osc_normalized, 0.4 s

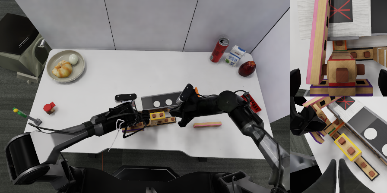R 235 -91 217, 11 66 -75, 85 -45 -27, 0. L 223 75 148, 25 3 -97, 14 -99 1, 94. Camera 2 0 859, 42 3 -91, 4 -100 -1

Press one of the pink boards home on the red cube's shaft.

[0.000, 0.000, 0.000, 0.000, 0.000, 0.000, 1.00, 0.010, 0.005, -0.041, 0.000, 0.000, 0.000, -0.91]
